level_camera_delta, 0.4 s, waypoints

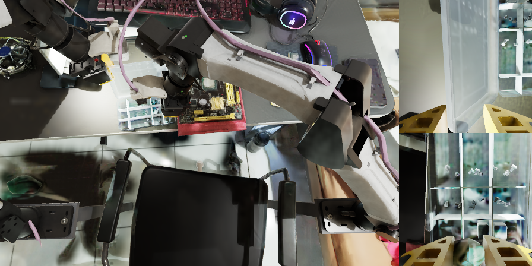R -80 516 227, -34 94 -9, -18 4 98, 24. L -225 471 303, 32 95 4, 16 -2 -99, 30. Camera 559, 1 96 28, 100 -1 0

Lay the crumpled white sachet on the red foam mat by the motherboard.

R487483503502500505498 L500500500500500500499
